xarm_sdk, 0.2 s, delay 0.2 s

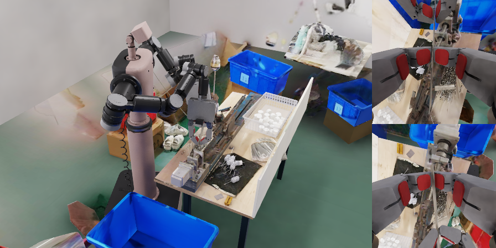R 381 -194 228, -4 -20 -98, -99 17 0, 0. L 397 -69 247, 21 -58 -78, -95 7 -31, 0. Camera 457 -1623 1346, -8 82 -56, 99 10 0
right.set_servo_cartesian([380.9, -193.5, 228.3, 179.8, -11.7, -99.9])
right.set_gripper_position(0)
left.set_servo_cartesian([397.4, -68.8, 247.0, -158.7, -32.6, -106.3])
left.set_gripper_position(0)

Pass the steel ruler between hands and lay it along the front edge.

right.set_servo_cartesian([382.5, -198.5, 228.4, 180.0, -12.0, -100.3])
left.set_servo_cartesian([397.5, -68.7, 247.2, -158.5, -32.5, -106.6])
